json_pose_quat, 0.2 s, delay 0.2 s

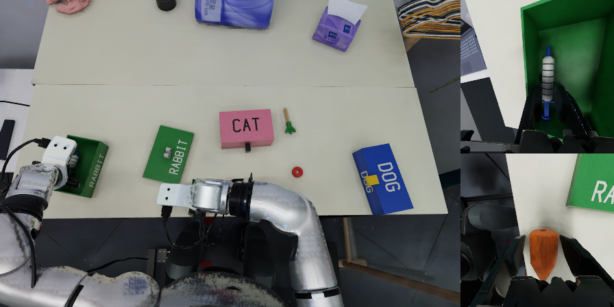R 191 117 22, -4 21 -98, 100 9 -2, 55. L 205 459 27, 29 25 -92, -3 -96 -27, 16. Camera 146 34 691, 27 2 -96, 19 -98 3
{"right": {"position": [0.191, 0.117, 0.022], "rotation": [0.085, -0.670, -0.735, -0.066], "gripper": 0.055}, "left": {"position": [0.205, 0.459, 0.027], "rotation": [0.133, -0.980, 0.035, -0.144], "gripper": 0.016}}

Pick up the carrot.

{"right": {"position": [0.190, 0.117, 0.020], "rotation": [0.081, -0.666, -0.739, -0.063], "gripper": 0.045}, "left": {"position": [0.205, 0.460, 0.026], "rotation": [0.133, -0.980, 0.035, -0.145], "gripper": 0.000}}
